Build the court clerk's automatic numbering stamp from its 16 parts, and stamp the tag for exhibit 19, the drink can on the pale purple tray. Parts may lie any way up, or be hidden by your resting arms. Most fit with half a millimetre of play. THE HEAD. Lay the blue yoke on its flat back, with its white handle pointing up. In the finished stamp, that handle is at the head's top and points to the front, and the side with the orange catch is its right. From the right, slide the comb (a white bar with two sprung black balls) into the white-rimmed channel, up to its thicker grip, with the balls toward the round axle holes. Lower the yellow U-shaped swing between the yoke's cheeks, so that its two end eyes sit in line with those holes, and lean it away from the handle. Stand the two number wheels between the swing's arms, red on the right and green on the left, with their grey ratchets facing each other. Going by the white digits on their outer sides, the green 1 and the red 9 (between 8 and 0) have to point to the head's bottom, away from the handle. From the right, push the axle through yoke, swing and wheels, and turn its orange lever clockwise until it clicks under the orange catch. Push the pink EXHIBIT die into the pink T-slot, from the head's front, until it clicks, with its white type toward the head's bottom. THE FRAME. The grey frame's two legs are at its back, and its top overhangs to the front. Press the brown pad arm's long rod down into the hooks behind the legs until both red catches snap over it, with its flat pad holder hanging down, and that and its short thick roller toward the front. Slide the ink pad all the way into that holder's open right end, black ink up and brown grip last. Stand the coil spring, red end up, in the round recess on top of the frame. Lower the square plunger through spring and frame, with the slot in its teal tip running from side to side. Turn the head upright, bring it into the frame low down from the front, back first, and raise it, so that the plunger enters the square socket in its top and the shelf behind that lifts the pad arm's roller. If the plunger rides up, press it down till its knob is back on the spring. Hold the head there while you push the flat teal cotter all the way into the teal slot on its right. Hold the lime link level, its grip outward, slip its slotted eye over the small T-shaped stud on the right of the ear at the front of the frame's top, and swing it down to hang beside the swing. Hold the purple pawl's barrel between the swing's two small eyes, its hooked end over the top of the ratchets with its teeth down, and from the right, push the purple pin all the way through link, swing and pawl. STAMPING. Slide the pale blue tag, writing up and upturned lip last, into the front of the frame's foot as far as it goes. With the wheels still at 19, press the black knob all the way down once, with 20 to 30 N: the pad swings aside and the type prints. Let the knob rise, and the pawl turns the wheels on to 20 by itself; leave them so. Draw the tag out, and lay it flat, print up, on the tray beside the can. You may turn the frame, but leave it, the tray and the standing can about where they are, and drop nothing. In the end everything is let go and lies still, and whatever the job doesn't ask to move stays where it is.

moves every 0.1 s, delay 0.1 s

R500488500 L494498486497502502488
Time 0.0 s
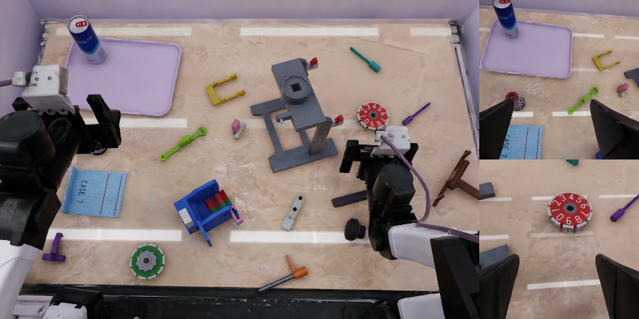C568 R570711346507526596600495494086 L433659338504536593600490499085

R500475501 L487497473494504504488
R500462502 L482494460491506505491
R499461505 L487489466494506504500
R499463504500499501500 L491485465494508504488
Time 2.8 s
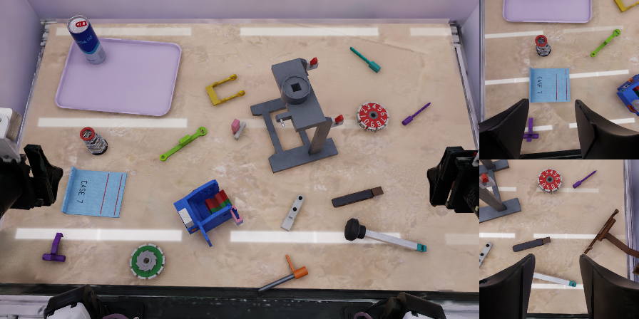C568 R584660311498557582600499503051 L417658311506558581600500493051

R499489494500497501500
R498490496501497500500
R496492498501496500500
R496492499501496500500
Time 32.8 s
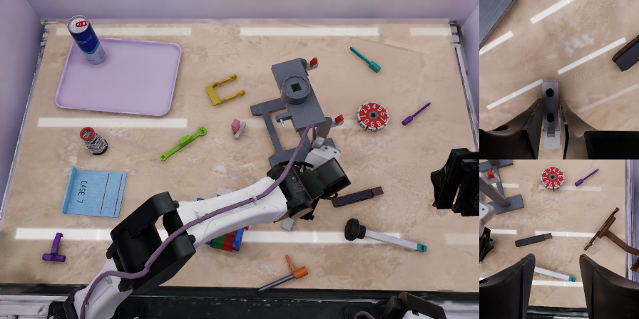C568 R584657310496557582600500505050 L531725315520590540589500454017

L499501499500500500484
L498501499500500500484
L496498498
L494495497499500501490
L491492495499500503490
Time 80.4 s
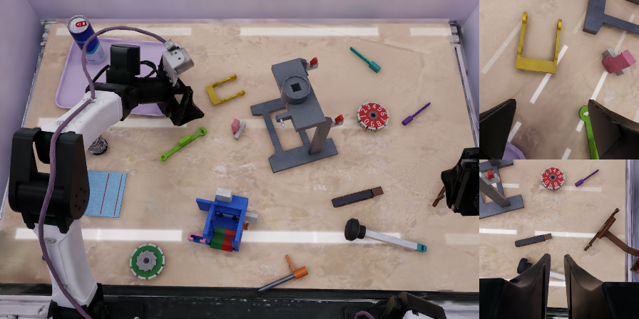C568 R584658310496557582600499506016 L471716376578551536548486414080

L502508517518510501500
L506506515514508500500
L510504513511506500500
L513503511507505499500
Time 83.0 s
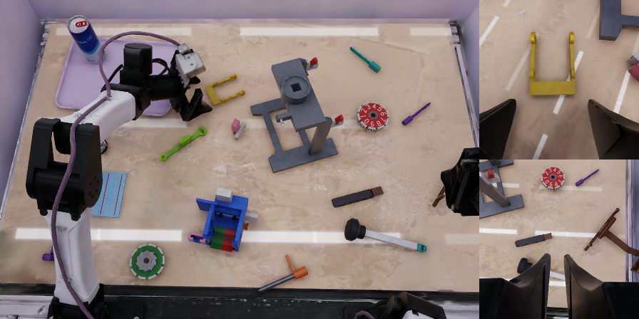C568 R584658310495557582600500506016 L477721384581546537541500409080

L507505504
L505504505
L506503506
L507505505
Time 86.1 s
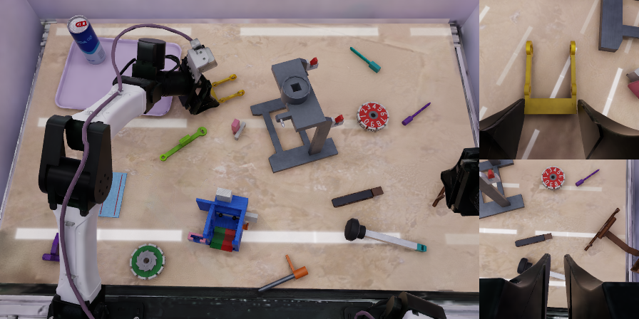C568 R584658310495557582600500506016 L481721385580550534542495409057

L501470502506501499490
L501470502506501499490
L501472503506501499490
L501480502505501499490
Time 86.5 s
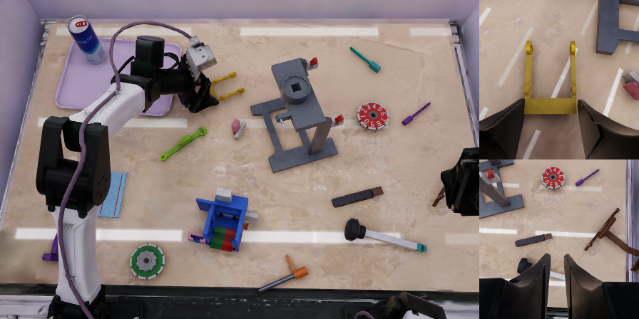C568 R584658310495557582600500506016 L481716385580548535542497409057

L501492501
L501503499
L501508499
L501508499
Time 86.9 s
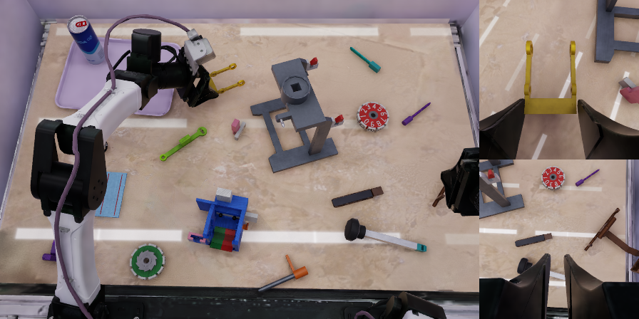C568 R584658310495557582600500506016 L481712386581547537541500409057

L501507499
L501507499
L501507499
L501507499
L500507499
L501507499
L500502493500502504490
L500497488502505508490
L500491482503506511490
L499484479504507514490
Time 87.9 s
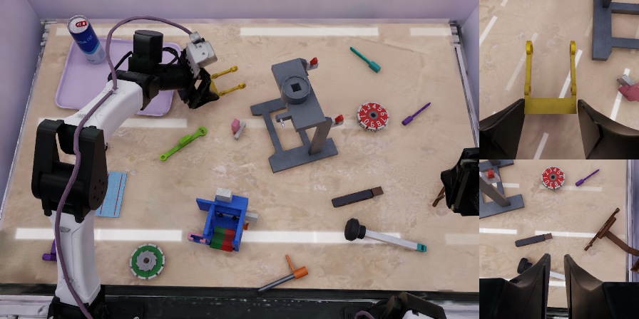C568 R584658310495557582600500506016 L483714383581549533537502407057

L497468474507509517490
L496453469510511520490
L496442465512513522490
L497440463513514523490
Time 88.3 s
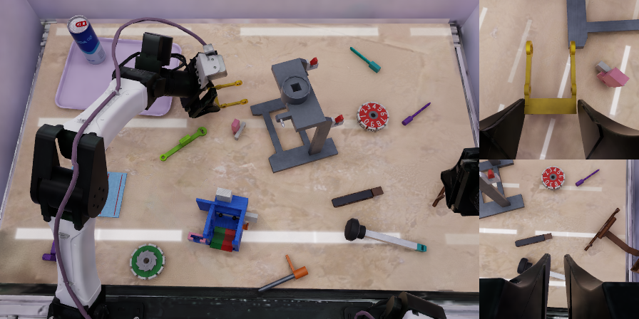C568 R584658310495557582600500506016 L484708375576559526524511404057

L495447459511514524490
L492455457509513526490
L489461455508513527490
L487460455508513527490
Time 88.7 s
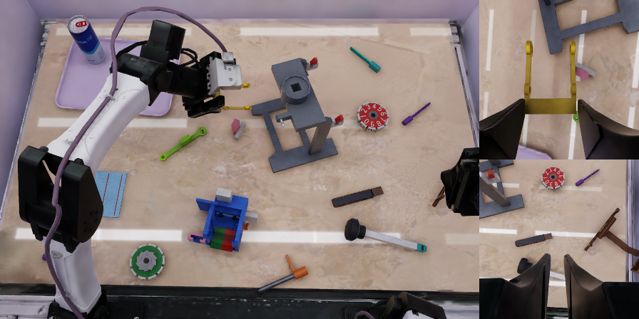C568 R584658310495557582600500506016 L488694364568570521504525403057

L486458455508513527490
L485455455508513527490
L484456455509513527490
L483459454509513527490
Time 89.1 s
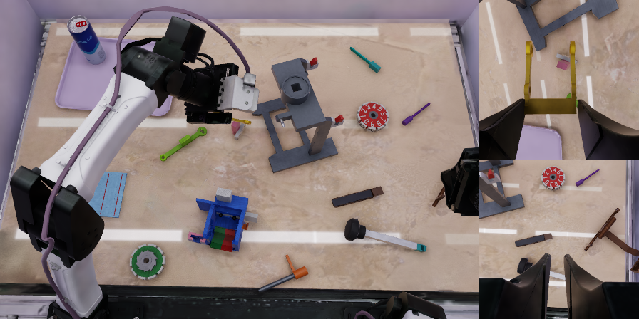C568 R584658310495557582600500506016 L490683353556581518482532407057

L481464454509513527490
L480467457509513527490
L478477458509513527490
L476486459508514527490
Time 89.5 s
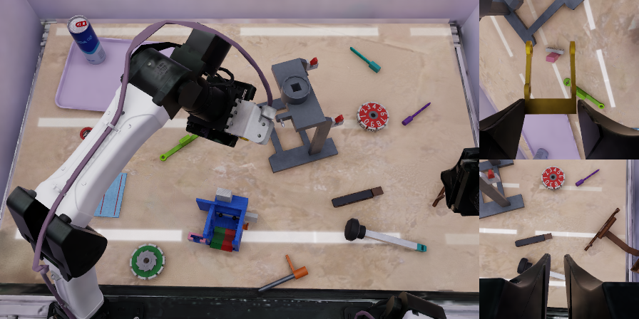C568 R584658310495557582600500506016 L492674341541590517460534415057

L477489462510514526490
L478490465511515525490
L482493470514515523490
L486493475516515521490
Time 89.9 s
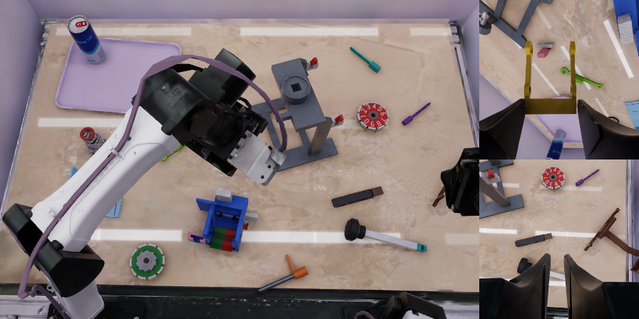C568 R584658310495557582600500506016 L493672330528594520439533428057

L486496477516515521490
L487495479517515520490
L486498479517515520490
L485500479516515520490
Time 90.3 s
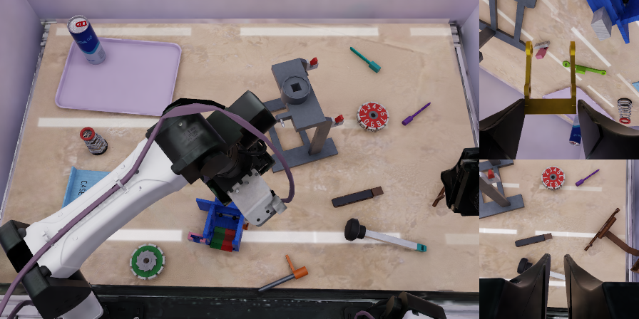C568 R584658310495557582600500506016 L494673320517595526422529445057

L484500479516515520490
L484499480517515520490
L484500480517516520490
L484500480517516520490
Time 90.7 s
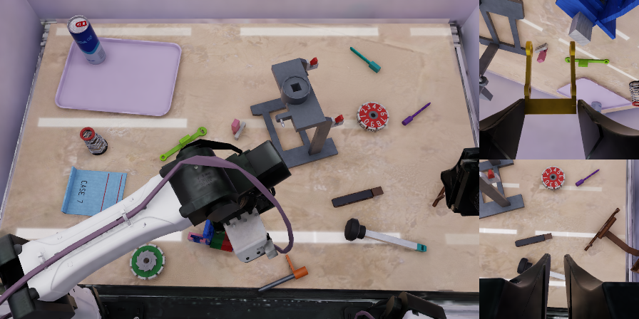C568 R584658310495557582600500506016 L495676311509594534409521465057

L485499481517516520490
L485499482518515520490
L483498486516513519490
L480497491514510517490
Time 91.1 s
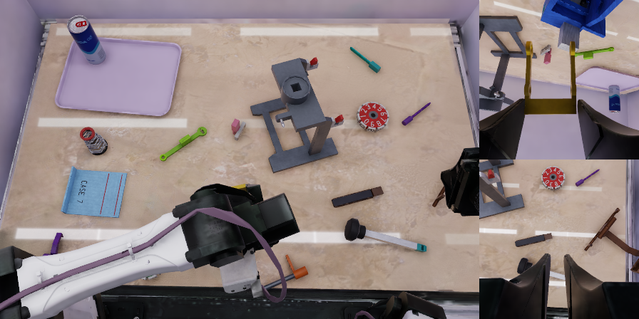C568 R584658310495557582600500506016 L496678301502591542402509485057

L477495495513508516490
L475495495512507516490
L477496489514511518490
L480498485515514520490
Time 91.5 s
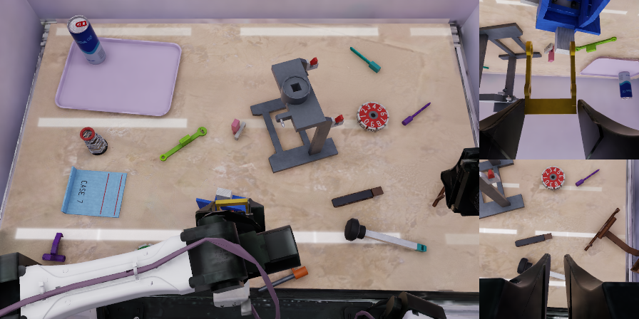C568 R584658310495557582600500506016 L495679297500588548400502496057

L481499486515513521490
L481498491515511519490
L481497497514509518490
L481500499514509518490
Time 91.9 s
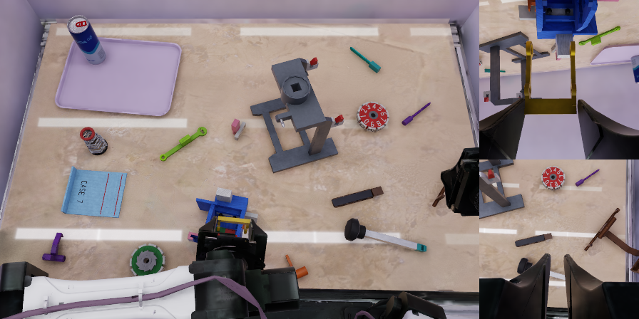C568 R584658310495557582600500506016 L496681290497584555401490510057

L484498496513510517490
L486497495513510516490
L488495495513509514490
L487495498512507513490
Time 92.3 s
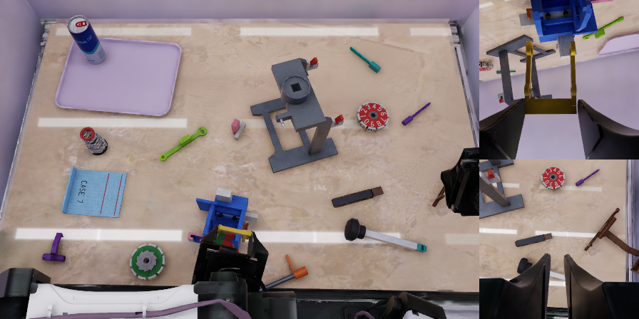C568 R584658310495557582600500506016 L497682285498581559403484519057

L485496502511505513490
L483499508510502510490
L482502512510500508490
L481504515510499506490
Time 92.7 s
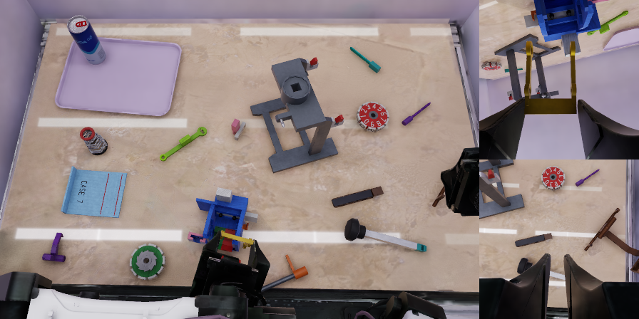C568 R584658310495557582600500506016 L496683283498579561405481522057

L484501516509499503490
L486496515509499502490
L487491513509499502490
L486489513509499502490
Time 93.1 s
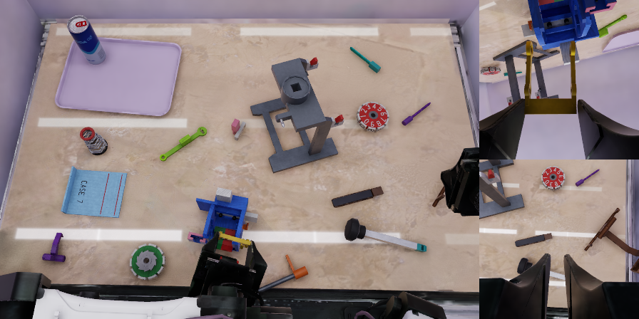C568 R584658310495557582600500506016 L496686284499579561404481522057

L485490512508499504490
L485490512508499504490
L486490511508499504490
L489492509507499504490
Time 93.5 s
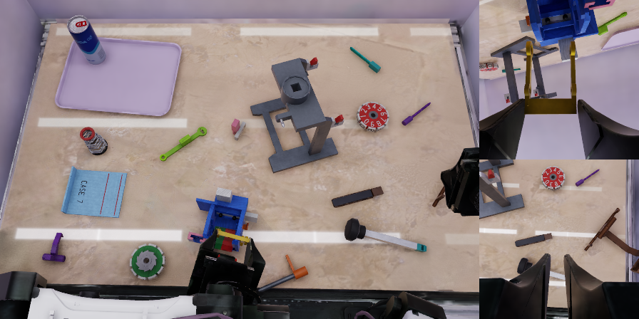C568 R584658310495557582600500506016 L494684286499577564404481521057

L492496506505500504490
L496498503502500503490
L498500501
hold
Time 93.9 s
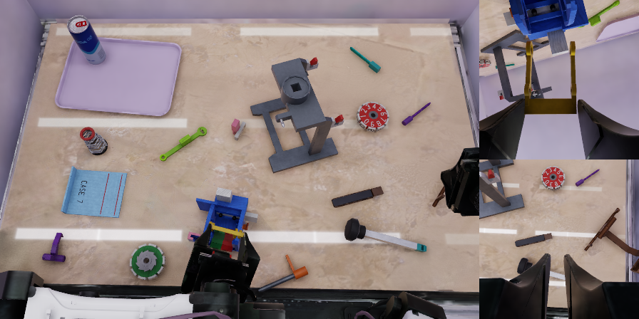C568 R584658310495557582600500506016 L492683287496574567405477520057

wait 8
L502504499
L502507499498500498490
L502510499498500498490
L502511500497500498490
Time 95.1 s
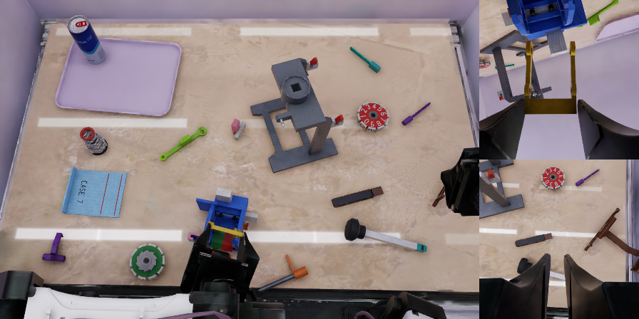C568 R584658310495557582600500506016 L492684287496574567405477520057

L499512501498500499490
L498511502499499499490
L496510502500499500490
L498507501
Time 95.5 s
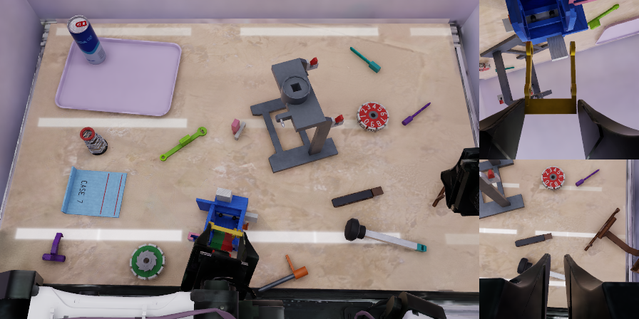C568 R584658310495557582600500506016 L492686288495574567405476520057

L499505500
L500503500
L499503500
L499503500
L499503500
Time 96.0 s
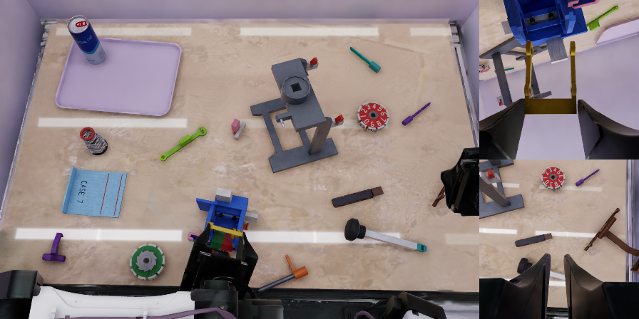C568 R584658310495557582600500506016 L492687288495574567405476520057

L499503500
hold
hold
hold
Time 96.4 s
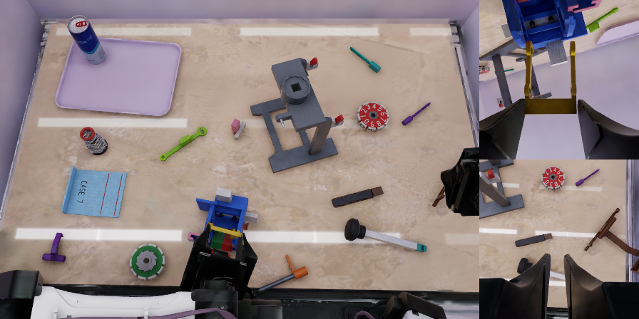C568 R584658310495557582600500506016 L491688288495574567405476520057

hold
hold
hold
hold
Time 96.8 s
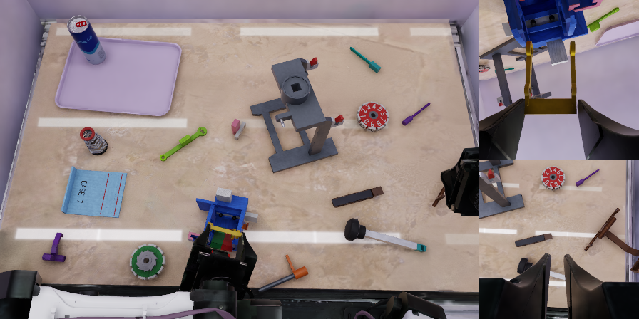C568 R584658310495557582600500506016 L491688288496574567405477520057

hold
L501506501
L502512501500500502490
L503514498
L506512495500501501490
L508507495500501500490
L509502496
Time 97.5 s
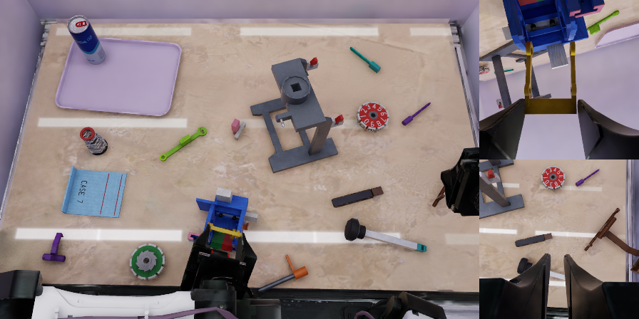C568 R584658310495557582600500506016 L491689288496574567405477519057

L511500496500501500490
L513500495
L513499495
L512498496
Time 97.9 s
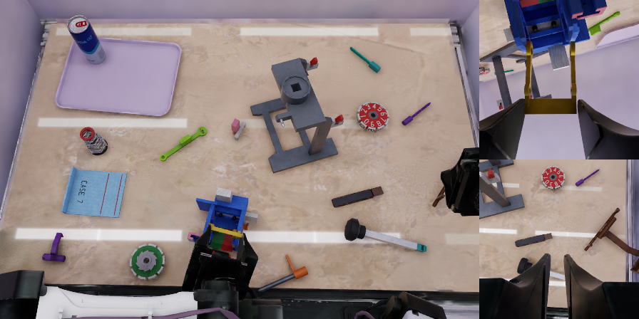C568 R584658310495557582600500506016 L492690288495574567405477519057

L510497496
L510497496
L507499497499501499490
L504502498499500500490
L503503499498500496490
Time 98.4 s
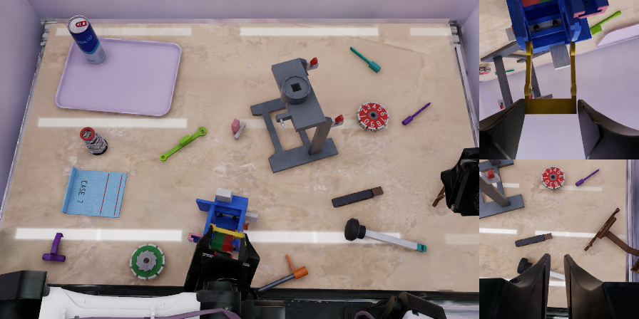C568 R584658310495557582600500506016 L492690288495574567405477519057

L502505500497500493490
L501505500496500490490
L499505500496501489490
L500504500496501488490
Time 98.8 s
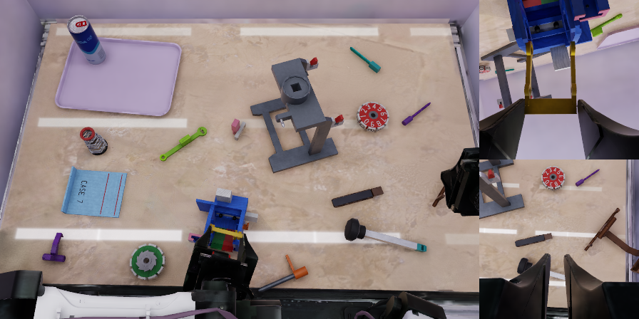C568 R584658310495557582600500506016 L491690288499575566403482519057

L501503499496502489490
L501504499496502489490
L501504500497502490490
L501504500497502490490
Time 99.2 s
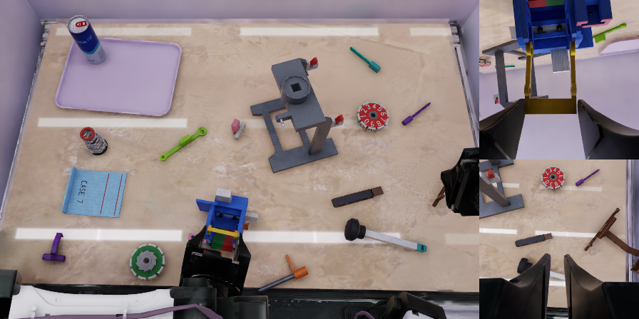C568 R584658310495557582600500506016 L490691288507577564402493519057

L501504501498502491490
L500506501498502493490
L500507500498502496490
L499508500499502498490
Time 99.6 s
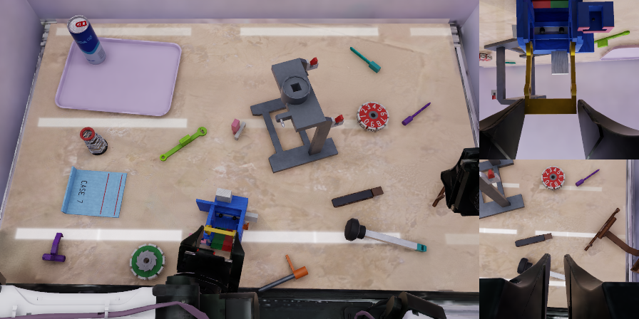C568 R584658310495557582600500506016 L489692288512577563402500519057

L500506500
L500503501500501500490
hold
hold
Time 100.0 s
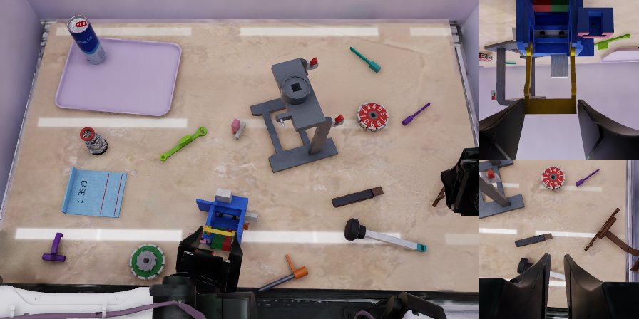C568 R584658310495557582600500506016 L488693288513577563402501519057

hold
hold
hold
hold
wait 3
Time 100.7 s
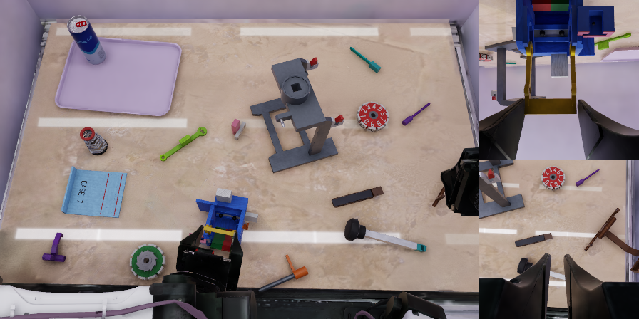C568 R584658310495557582600500506016 L489693289513577563402500520057

L502508499503499498490
L503515498506497497490
L503517496510497496490
L503515495513496496490
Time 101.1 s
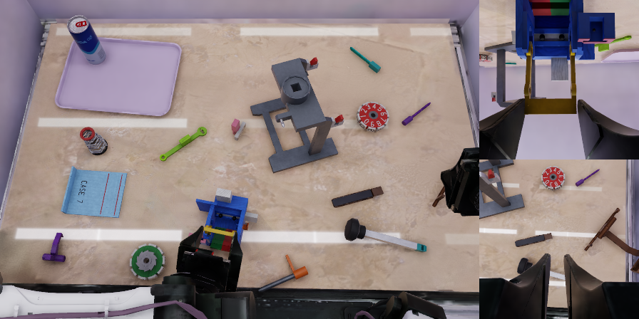C568 R584658310495557582600500506016 L488696289513575565402500519057

L502512494515497495490
L501508494516497494490
L501503496512497494490
L501501497511498495490
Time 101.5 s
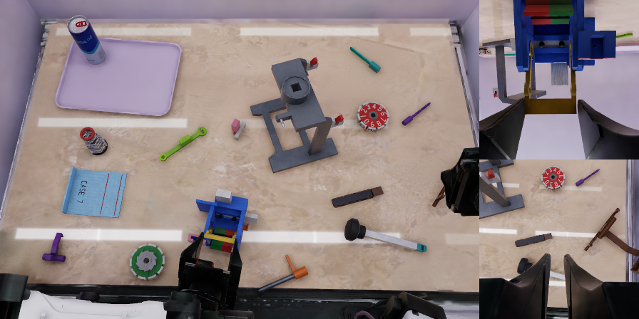C568 R584658310495557582600500506016 L488700287514565574402500519057

L501502497510499497490
L500504495511500499490
L500503496510500499490
L500501499506499499490
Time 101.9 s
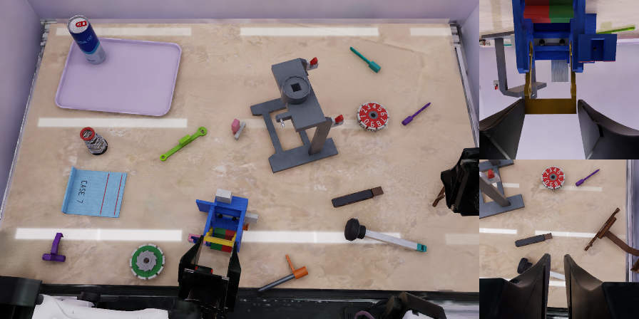C568 R584658310495557582600500506016 L488700286515559579402499520057

L500500501502498498490
hold
hold
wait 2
L501499500501499499516
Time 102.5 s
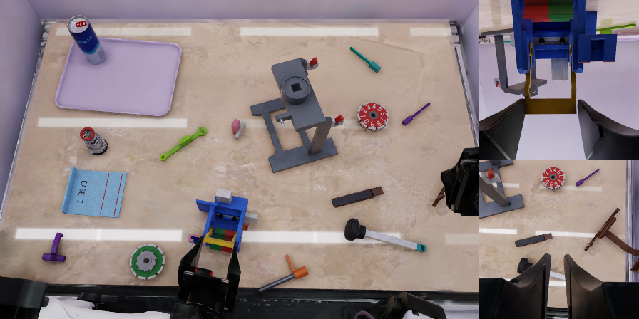C568 R584658310495557582600500506016 L488700286516558580402500520057

L501499500501499499516
L501499500501500500515
hold
L501497500
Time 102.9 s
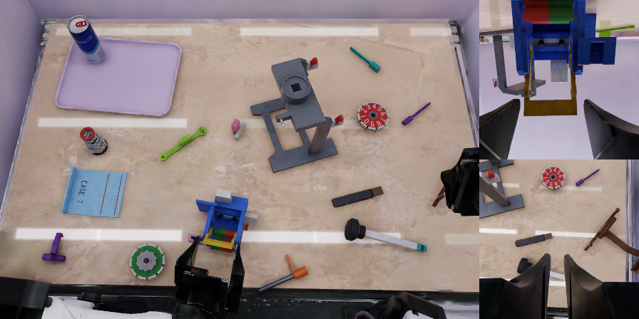C568 R584658310495557582600500506016 L488701286515558580402500519071

L500497501
L500497501
L502495500501500499500
L504492498502500498500
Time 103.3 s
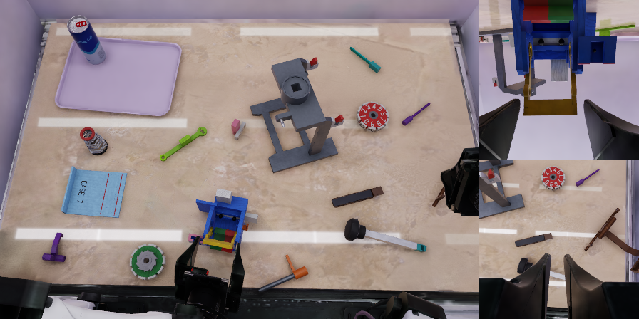C568 R584658310495557582600500506016 L488701286515558580402500519071

L502489495
L501487492
L499487487501500500500
L497489486
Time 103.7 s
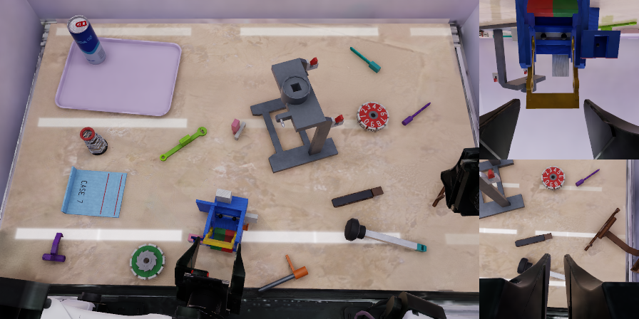C568 R584658310495557582600500506016 L489698284517556581402502519071

L496491488
L495494491500499503500
L494495492500499503500
L495494491
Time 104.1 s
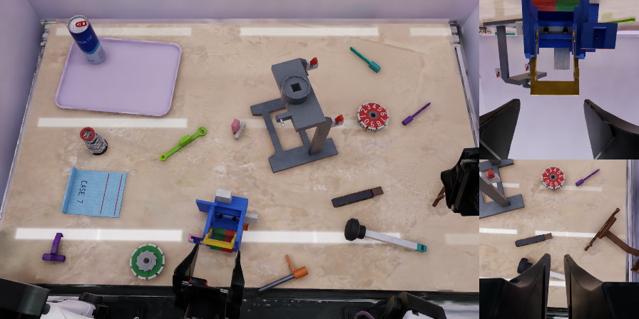C568 R584658310495557582600500506016 L488696281516556581402502519071

L496495490499500502500
L496495490
L496496493
L497498495
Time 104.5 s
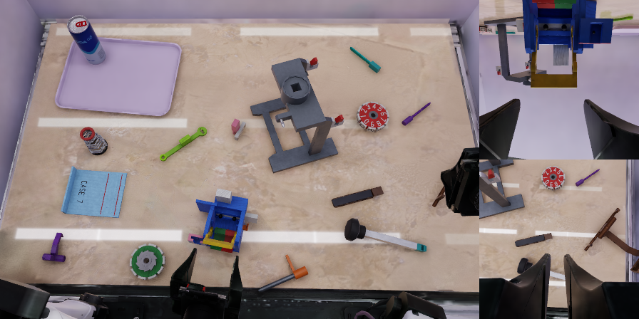C568 R584658310495557582600500506016 L487695278517556581402502519071

L497499497
L498500497
L499500497
L500500497
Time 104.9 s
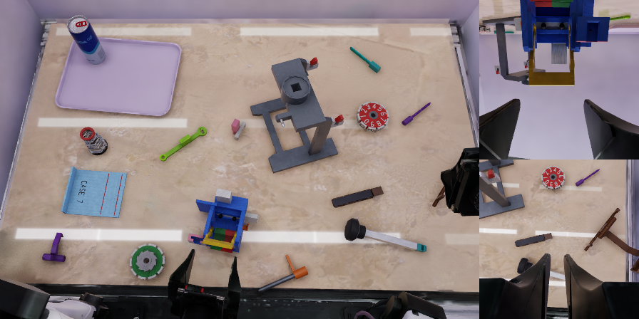C568 R584658310495557582600500506016 L487695278516556582402502518071

L500500497
L499501498
L499502499
L499502499
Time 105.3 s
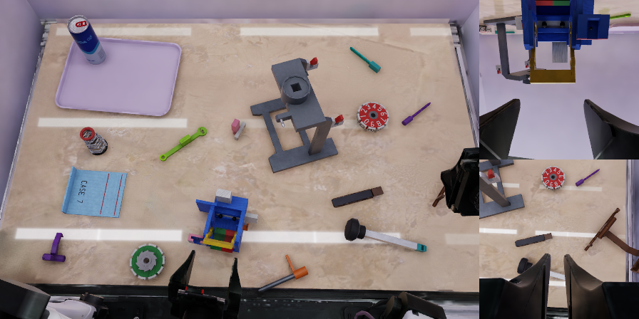C568 R584658310495557582600500506016 L487694278516556581402501519071

hold
hold
hold
hold
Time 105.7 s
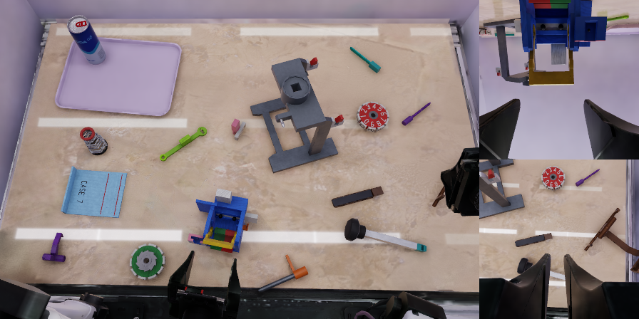C568 R584658310495557582600500506016 L487695278515557581402500518071

hold
L497486502498498498500
L493471504496495497500
L489458506494492495500
L488465506496493496500
